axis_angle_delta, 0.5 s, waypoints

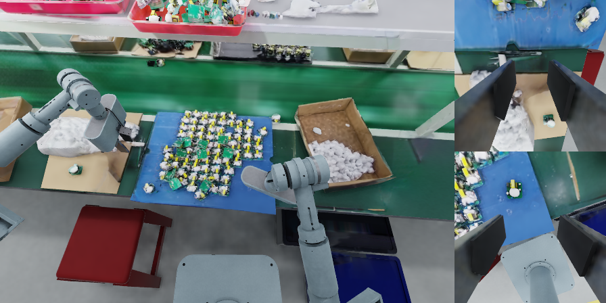R 442 -127 144, 24 -10 -96, -41 -91 -1, 62. L 609 366 144, 1 0 -100, -99 10 -1, 37. Base. Head 0 62. Camera 220 -1 815, 47 0 -88, 0 -100 0

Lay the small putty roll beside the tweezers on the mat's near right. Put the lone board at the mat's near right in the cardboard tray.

right position: 0.0 0.0 0.0; rotation: 0.55 -0.84 0.03 0.1; gripper: 6.1
left position: 0.0 0.0 0.0; gripper: 3.6
base: 2.4 0.0 0.2
